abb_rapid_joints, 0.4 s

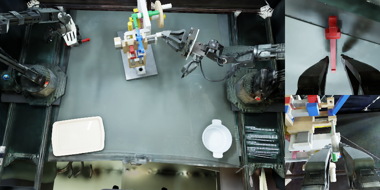R joints -13 -20 54 10 -35 -98, 111 -62 286, 30 96 0, 1 -1 100, 12. L joints 65 -5 50 -8 37 -130, 233 328 18, 5 -12 -99, 94 34 1, 21. Camera -303 -5 972, 27 2 -96, 4 -100 -1
T_ROB_R: MoveAbsJ [-12.7,-20.1,53.6,10.1,-35.5,-98.0], vmax, fine, tool0;
T_ROB_R: g_MoveTo 11.9;
T_ROB_L: MoveAbsJ [64.7,-4.5,50.2,-8.1,37.1,-129.7], vmax, fine, tool0;
T_ROB_L: g_MoveTo 21.4;

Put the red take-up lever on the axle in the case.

T_ROB_R: g_MoveTo 0.0;
T_ROB_L: MoveAbsJ [64.1,-4.5,50.3,-8.1,37.0,-129.5], vmax, fine, tool0;
T_ROB_L: g_MoveTo 0.0;
